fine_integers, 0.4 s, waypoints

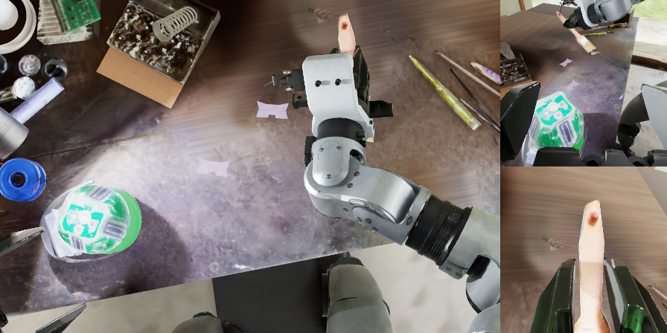R 351 -143 88, 86 -25 -44, -13 -95 27, 19. L 156 188 182, 36 -90 -23, -93 -37 1, 80. Camera 165 -24 859, 10 1 -100, -14 -99 -3
35135,-14297,8762,24376,330,14463,1934,15577,18779,18190,16855,-11316,13222,8047

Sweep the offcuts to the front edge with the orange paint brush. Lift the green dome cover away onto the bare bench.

30631,-12124,8474,24615,857,14625,0,15577,18777,18189,16854,-11307,13229,8180
